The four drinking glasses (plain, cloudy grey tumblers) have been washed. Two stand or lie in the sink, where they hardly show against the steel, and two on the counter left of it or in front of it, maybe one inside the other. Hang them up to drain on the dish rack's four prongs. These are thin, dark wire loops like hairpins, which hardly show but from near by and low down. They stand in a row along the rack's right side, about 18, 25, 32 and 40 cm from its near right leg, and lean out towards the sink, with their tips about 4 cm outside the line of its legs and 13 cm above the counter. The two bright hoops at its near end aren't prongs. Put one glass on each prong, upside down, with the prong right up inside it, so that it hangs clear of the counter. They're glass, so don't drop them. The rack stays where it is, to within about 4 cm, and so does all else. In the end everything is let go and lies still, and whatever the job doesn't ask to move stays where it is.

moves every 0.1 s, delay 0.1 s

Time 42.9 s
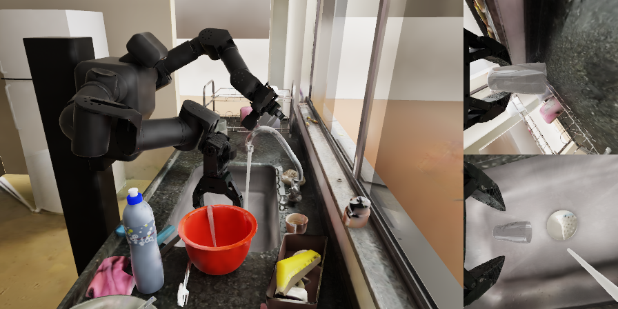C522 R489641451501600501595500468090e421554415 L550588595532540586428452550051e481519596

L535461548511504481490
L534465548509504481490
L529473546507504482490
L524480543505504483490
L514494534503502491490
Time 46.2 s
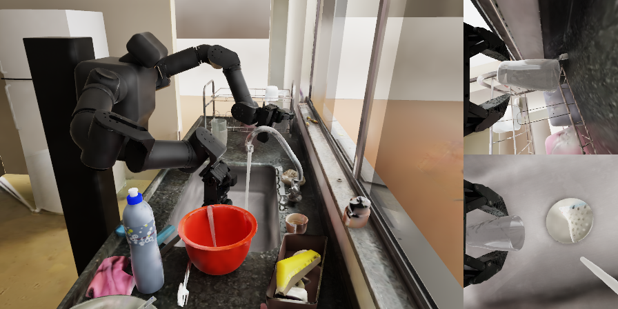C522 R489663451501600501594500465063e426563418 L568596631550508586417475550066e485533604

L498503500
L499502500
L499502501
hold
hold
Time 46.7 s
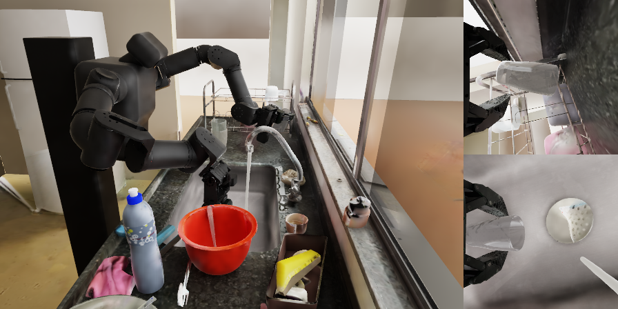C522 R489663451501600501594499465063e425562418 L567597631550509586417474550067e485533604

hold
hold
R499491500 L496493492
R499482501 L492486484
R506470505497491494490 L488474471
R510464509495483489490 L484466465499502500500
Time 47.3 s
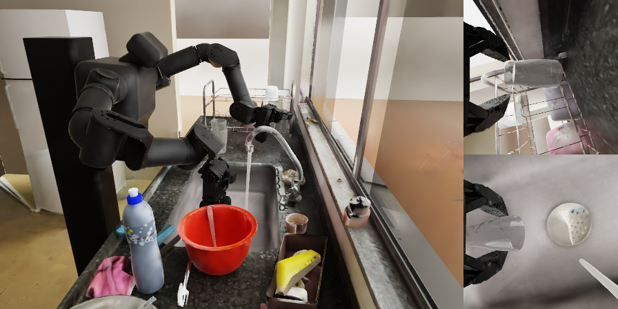C522 R488659451501600500594499467063e425561418 L564594627548509587417473549067e483528604

R511462523494476486490 L477458462492510506522
R514463532492473484490 L469454464485516511522
R516464545493471483490 L466450461482518512517
R517465551493471482490 L467452455482519513507e446441542
R517465554494472482490 L471457448484517511500e453457528
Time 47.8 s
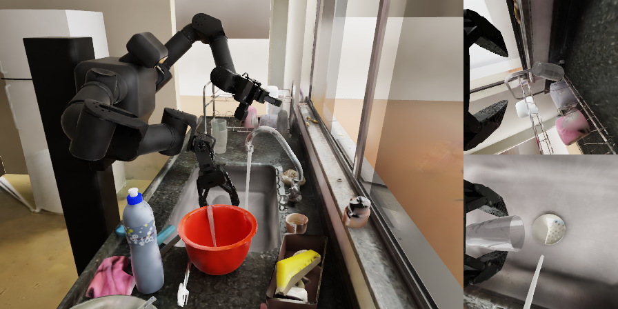C522 R495641466530595493595471513063e422556416 L549577609561536571435470570088e470504615

R516466556494473482490 L475458443486515508500
R516465554493474481490 L477465440487513509500
R514465555493474481490 L479467439488512508500
R513462553493474481490 L481468438489511507500
R513460552493475480490 L480469439490510508500
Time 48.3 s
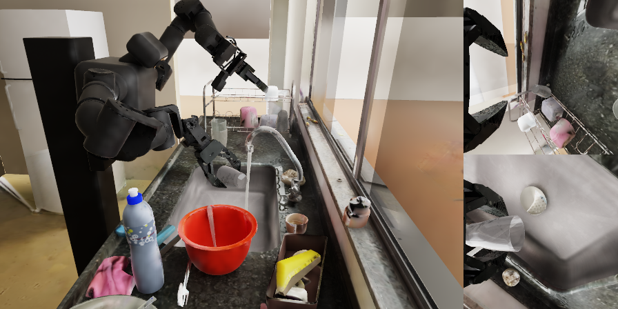C522 R503624493561579504562448558063e430555419 L534562581563563545459478589089e455491623

R514456549493476478490 L478468441490510508500
R512455548492476478490 L477467442490510508500e494490484
R514452545491477477490 L474468443490509510500e495490481
R516450544491478477490 L474465444490508510500
R519448540490479476490 L478474451489508511500
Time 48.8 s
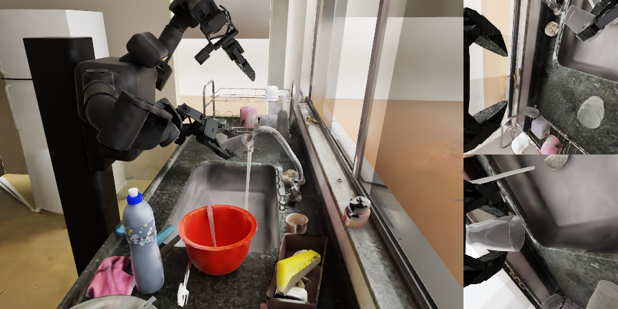C522 R509602518580553527509445583063e437551422 L520548551554581522478488597089e454488617

R521445538490479475490 L482484456488508514500
R522446533489480475490 L494502475490505512500
R522448530488480474490 L506515489492503508500
R519461522488483477490 L505513498497501505500
R517473515489486481490 L503504500
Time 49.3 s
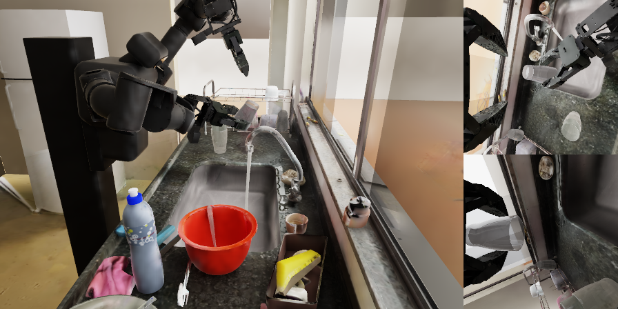C522 R518580537582527551456470585063e441542424 L515546537538592504489500599089e459491614

R515485511493491488490
R514491507496496492490
R507495505498498496490
R503496502 Le496496499
R501496501 Le496496500
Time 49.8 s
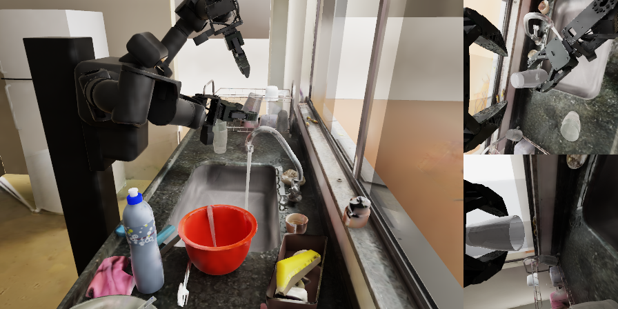C522 R523576541579520558443486581063e443539426 L516547537537593504489501599089e460492614

R501495501 L500498501
R501495501
R501495500
R501496500
R501497500
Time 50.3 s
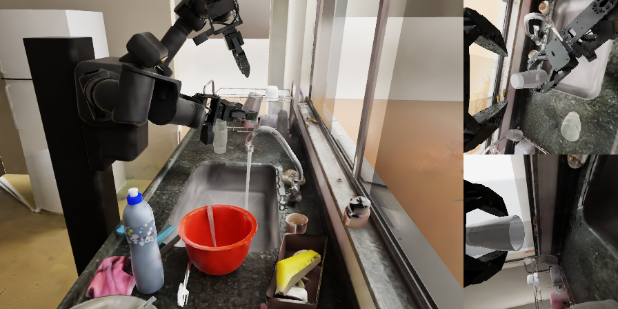C522 R523575542579520559443486581063e443539426 L516547537538593504489501599089e459491613

hold
hold
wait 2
L504509500
L508518500499500499500
L511527502
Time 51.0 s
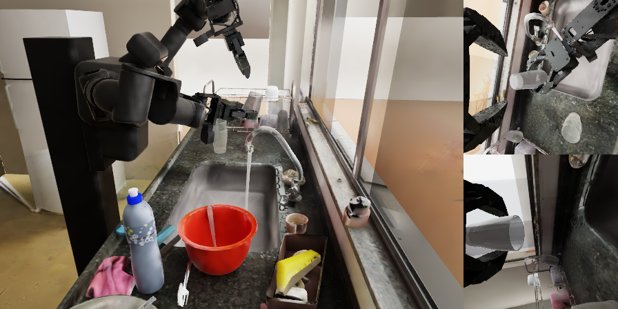C522 R524574542579519559443487581063e443539426 L517549537539592503489501599089e459491613

L511531502
L511532502
L511531502
L509525502
L506520501
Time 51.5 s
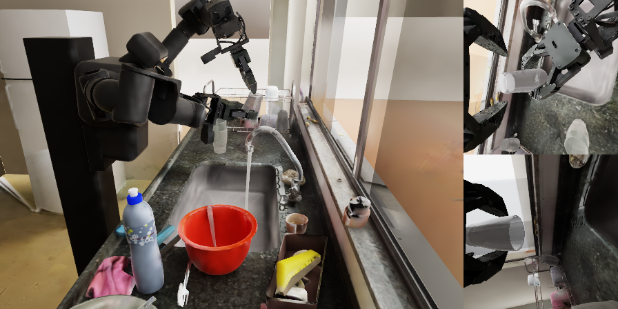C522 R524574541579519559443487581063e443539426 L523562537539592502489502599089e463495614

L503511500500500501460e507508502
L500505500500500501460e505506502
L500502499499500501460
L500501500500500500466
R498499503 L499501498499500500480
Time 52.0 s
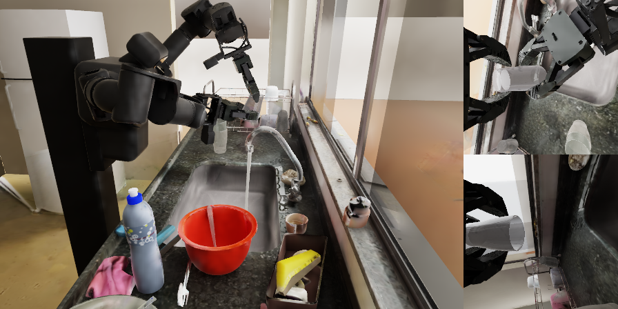C522 R524575541579520558444487582063e443539426 L524566538538592503489501599051e465497614

R497499504 L499502497499500500484
R497498504 L499501497500501500484
R497498504 L499501497500501500484
R497498504 L499501497
R497498504 L499501497
R497498504501498499520 L499501497
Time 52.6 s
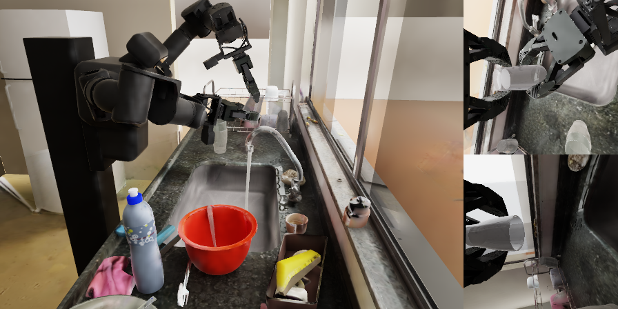C522 R524575540580520557444487582063e443539426 L524566538539592503488502599049e465497614

R497498504501498499520 L499501497
R497500503500499500517 L499501498
R498504500500500501508
R490501494 L508501507
R482499487 L517503513
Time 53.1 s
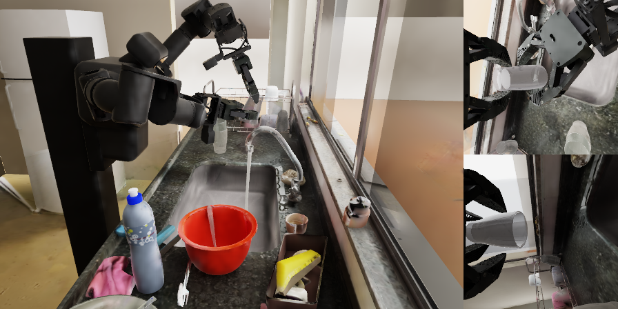C522 R523574541579518559443487581082e442539425 L524567538538592503490501599049e465498615

R470499485499499500500 L526506527501498499490
R460500486499498500500 L529508537502498498490
R456510508500493499508 L523508553506496496490
R457521529499488498508 L516507563509495493490
R456531540497482500507 L511505566510495492490
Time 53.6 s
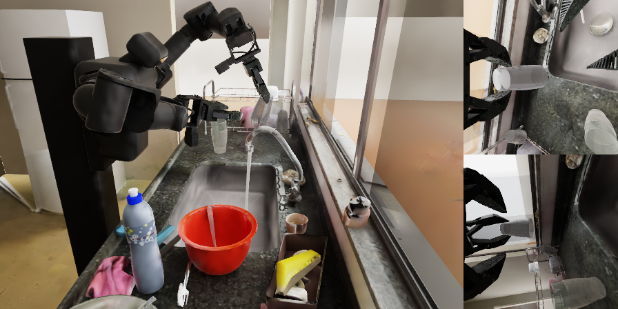C522 R505575541574516565436489576085e432542419 L536570556543590510486496599049e465501623

R455531542497478500500 L510504567510495492490e487508536
R457531538495479499500 L512504567510494491490e488511534
R457533536493479498500 L513506565510494491490
R468528536493480498500 L512505565511493490490
R480525536493483499500 L511504566511492490490
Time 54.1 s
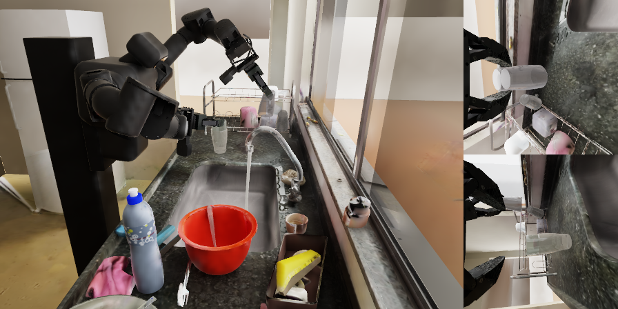C522 R483589562545521587412497547090e442545425 L543572591556577531475480595049e459505639

R494516531496489499500 L508506558511492491490
R503510525498495500500 L506507551510492491490
R504506513 L502509536507494494490
R501503504 L500511525504496496490
R501502499 L500506512502499498490
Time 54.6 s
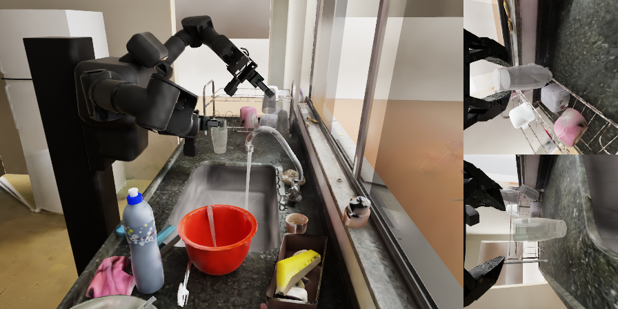C522 R480595574533525591406500534090e454545435 L547576616562561550460470586049e455509647

R502502499 L499504505
R502502499
R502502499
hold
hold
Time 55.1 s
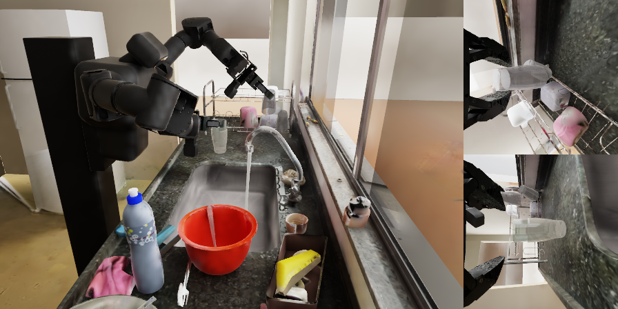C522 R480595574533525591406500534090e455546436 L547577618562560551459469586049e455511648

R505507505 L500505506
R510513511500501500500 L499511510501499499490
R511513520 L498519511
R510512526 L498523509
R509509529 L498524509
R509508530 L498524508
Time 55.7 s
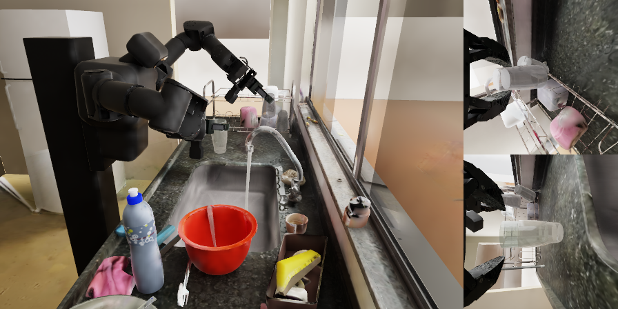C522 R486601581534526590406500535090e461550443 L547584622562559552458469585049e455514650

R507506525 L498524507
R504504519 L499525507
R502501510500500500460 L499525507
R500499504500500500460 L498525508
R500499501500500500460 L498521506
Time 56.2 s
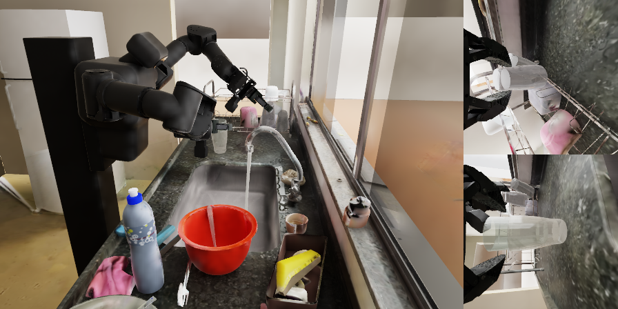C522 R489603590534526590406500535078e466553452 L548595626562559552458469585049e457519652

R500499500500500500464 L498518505
R500499500500500500469 L499510502500499500517
R500499500500500500469 L499505501500499500517
R500496500500500500469 L500502500500500500514
R500492500 L499502500500500501506
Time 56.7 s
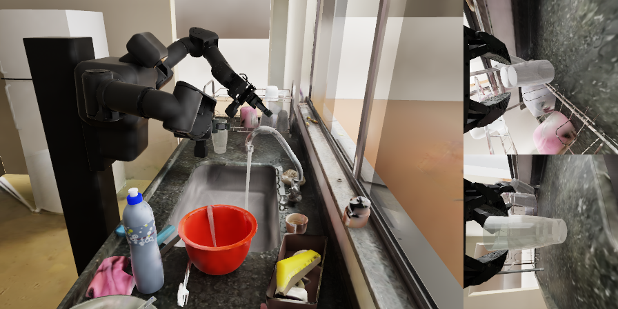C522 R489603590534526590406500535065e466552452 L547600628562559552457469585061e458521652

R500486501 L499502500
R501480501
R501483502
R500490502
R499495501
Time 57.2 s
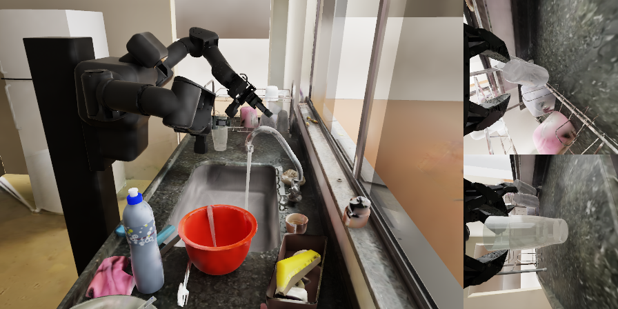C522 R489599590534527590407500535065e466549452 L547600628562559552457469585065e458521652

R499496501
R499496501
R499496501
R500497501
hold
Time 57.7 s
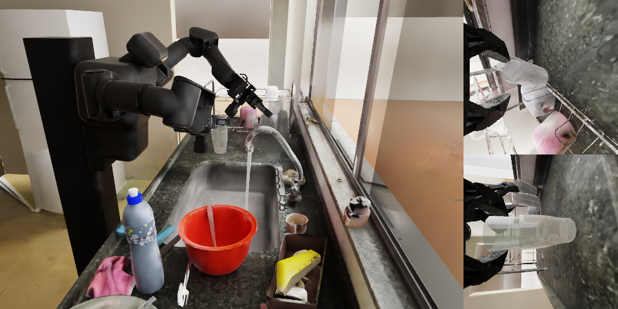C522 R489599590534526590406500535065e466549452 L547600628561559552458469585065e458521652

hold
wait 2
R500490500
R500481500
R501466499
R501457498
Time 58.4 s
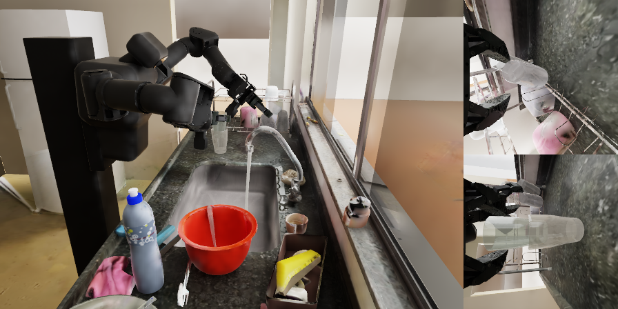C522 R489593591534526590406499535065e465545450 L547600628561559552458469585065e458521652

R506446492 L500490498
R510443484 L500479496
R525465467505504506490 L501461491
R535490454510506514490 L500451488
R541508450513509524490 L497443479500504498524
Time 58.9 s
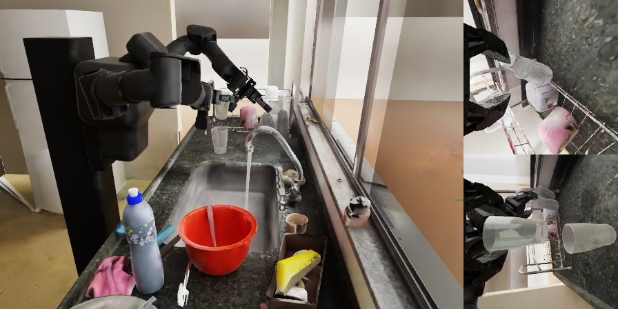C522 R494572582533524592407491535065e458534441 L546592626560560553458468585065e456517652

R543507453515511528490 L492441472501507498524
R540504458517511528490 L482454459502516499519
R539502460517511528490 L473469450503524501508
R535503462517510528490 L466483448503527502500
R534502464518510527490 L465487448502528501500
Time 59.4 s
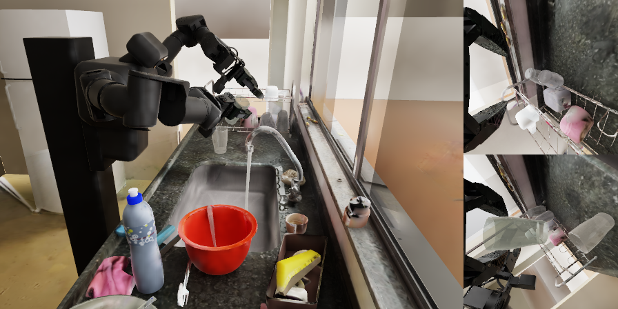C522 R513573561538514591432437538065e447542428 L536572607570560537482464592089e448509652

R530504467519510527490 L463487448503529502500
R527505469519509527490 L463483449503529501500
R523506476519508526490 L463480450503528499500
R522505481519508526490 L462480452503528499500
R514505491517506523490 L462481452503527498500
